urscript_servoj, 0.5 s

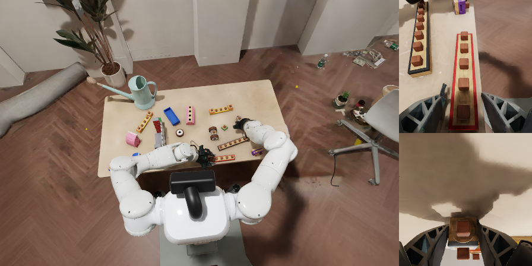R joints -6 -51 -53 -61 -60 5 -2, 608 -305 21, 69 14 -71, -20 98 0, 31. L joints 34 -61 6 -88 -43 19 -19, 352 -109 13, 5 -71 -70, -100 -6 -1, 45. Camera -138 -21 1304, 46 -1 -89, -6 -100 -2
servoj([-0.0973, -0.8955, -0.9204, -1.0595, -1.0550, 0.0815, -0.0335]) # right
rq_move(158) # right
servoj([0.5949, -1.0567, 0.1060, -1.5384, -0.7450, 0.3312, -0.3370]) # left
rq_move(114) # left

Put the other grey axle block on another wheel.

servoj([-0.0363, -0.8452, -0.8958, -1.1210, -1.0008, 0.0201, -0.0392]) # right
rq_move(255) # right
servoj([0.5487, -1.0123, 0.0779, -1.6373, -0.7811, 0.4043, -0.3378]) # left
rq_move(112) # left
